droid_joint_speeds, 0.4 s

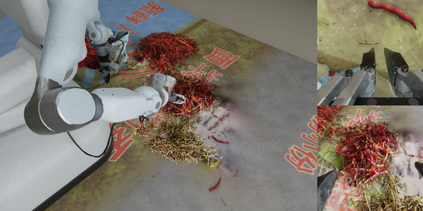R joints -121 49 43 113 32 -1 -7, 297 -338 226, 79 21 -58, 26 -97 0, 101. L joints -6 -62 107 -97 -87 35 -21, 257 120 53, -2 -2 -100, -92 -39 2, 14. Camera -344 -845 990, 51 48 -72, 69 -73 0

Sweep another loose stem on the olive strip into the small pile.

[0.00, 0.00, 0.00, 0.00, 0.00, 0.00, 0.00, 0.00, -0.05, 0.01, 0.08, -0.01, -0.17, 0.00, -0.12, 0.86]
